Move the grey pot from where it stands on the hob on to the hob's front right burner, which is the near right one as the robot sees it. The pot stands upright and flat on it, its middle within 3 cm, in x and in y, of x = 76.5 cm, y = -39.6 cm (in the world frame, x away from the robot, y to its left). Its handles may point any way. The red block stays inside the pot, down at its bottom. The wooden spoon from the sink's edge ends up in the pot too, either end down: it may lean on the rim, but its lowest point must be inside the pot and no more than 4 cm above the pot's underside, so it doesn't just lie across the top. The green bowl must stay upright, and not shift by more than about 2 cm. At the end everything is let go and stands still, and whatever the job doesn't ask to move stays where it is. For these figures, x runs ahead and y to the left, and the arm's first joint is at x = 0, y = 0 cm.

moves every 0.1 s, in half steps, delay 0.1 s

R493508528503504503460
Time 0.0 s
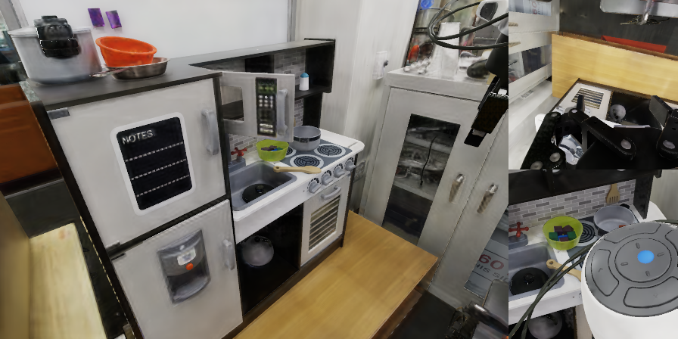C529 R598556368506596527434524429088e649485244

R482516556505508507460
R486516551505506504460
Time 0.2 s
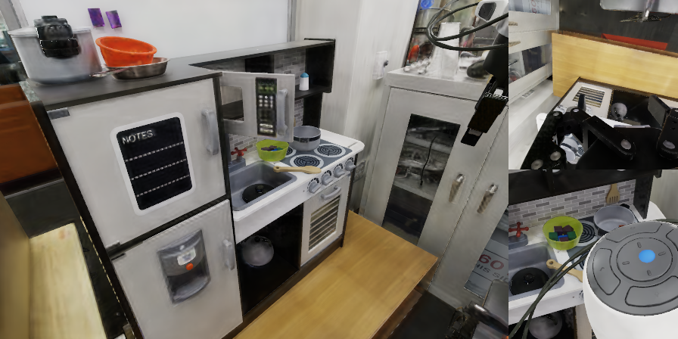C529 R597556371505596528432524430080e647483246

R486514548505506504470
R485510552508508506480
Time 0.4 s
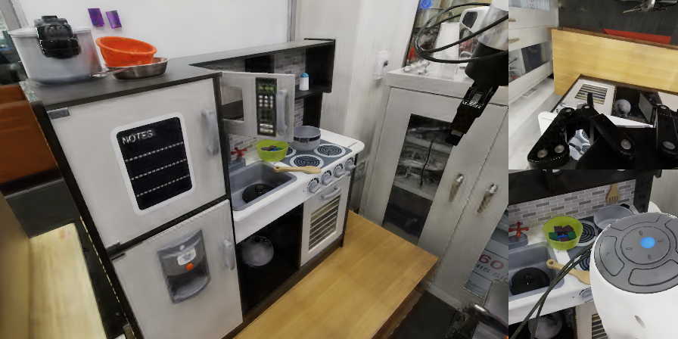C529 R595559377504596529430523432060e644480251

R482520568506510508490
R481524573505510507500
